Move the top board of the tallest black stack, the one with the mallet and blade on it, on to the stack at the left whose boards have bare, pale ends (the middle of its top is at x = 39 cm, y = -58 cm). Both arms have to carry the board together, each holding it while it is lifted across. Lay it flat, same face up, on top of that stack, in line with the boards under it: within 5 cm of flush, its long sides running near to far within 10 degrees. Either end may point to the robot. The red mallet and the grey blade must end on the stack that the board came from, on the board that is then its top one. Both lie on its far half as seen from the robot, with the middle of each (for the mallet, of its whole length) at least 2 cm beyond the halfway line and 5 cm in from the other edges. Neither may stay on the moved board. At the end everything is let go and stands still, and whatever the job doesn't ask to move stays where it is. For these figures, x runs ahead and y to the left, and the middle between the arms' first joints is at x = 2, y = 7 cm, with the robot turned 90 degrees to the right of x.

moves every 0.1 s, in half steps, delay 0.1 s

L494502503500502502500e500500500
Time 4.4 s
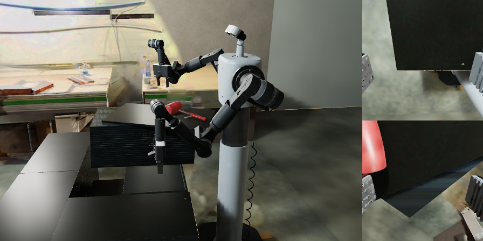C520 R471638793504600499425503566080e490632841 L478688581498600499492501600080e532674614

L474506517503504508500e504504500
L450510537506508515500e506506499
L431514557510514519500e510508499
L418518581513516524500e512512499
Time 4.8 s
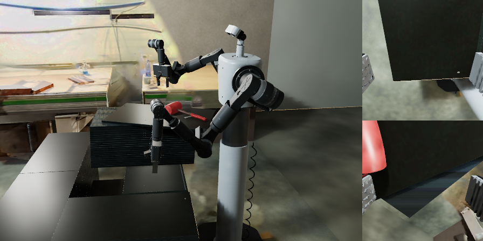C520 R471638793504600499425503566080e490632841 L470689586489599503496497600080e533675614

L411518613521518527500e516516500
L414516643529520527500e518516500
L425512669536518524500e520518498
L447506691544518519500e520518498
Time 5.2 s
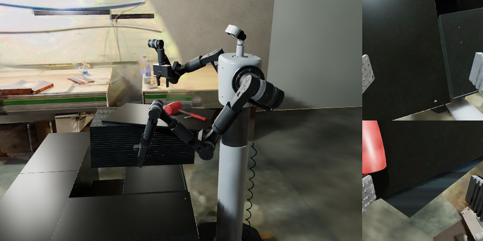C520 R471638793504600499425503566080e490632841 L450692613471593523511479597080e536678613

L469496706551516514500e522518498
L494486713556514506500e522518500
L517478707557514498500e522516500
L535470693555512490500e520516500
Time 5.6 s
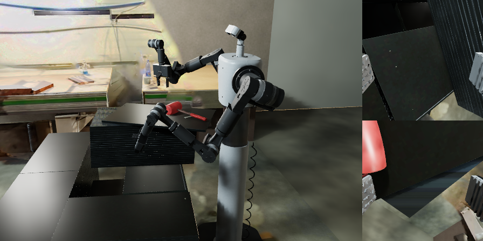C520 R471638793504600499425503566080e490632841 L444689657468573560523445580080e541682613

L548464668554508484500e520514500
L554462649551508479500e520514500
L553464623543506479500e518512502
L544468591534504482500e516510502
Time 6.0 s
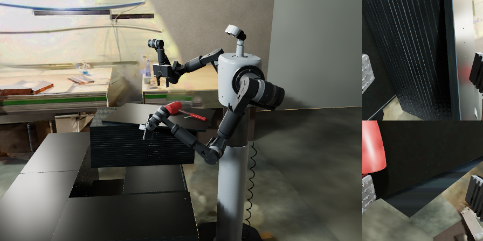C520 R471638793504600499425503566080e490632841 L454681692479547586518416551080e544684613

L537474564526504485500e512508501
L522486535513502491500e506504501
L508492515504500496500e504502500
L504496504
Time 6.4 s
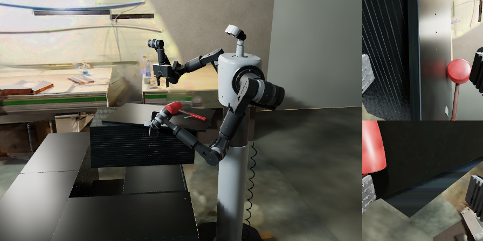C520 R471638793504600499425503566080e490632841 L460677703485535592510408537080e546686613

L502496500
L500496500
L500496502
L500496502
hold
L495508524e498498514
L487530577e495490546
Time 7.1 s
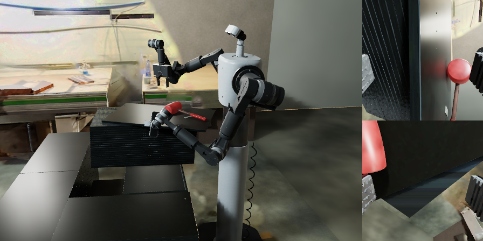C520 R471638793504600499425503566080e490632841 L460677704485535592510408537080e546685614

L489546617e492484568
L499536602e494484558
L503514547e497492528
L501500512
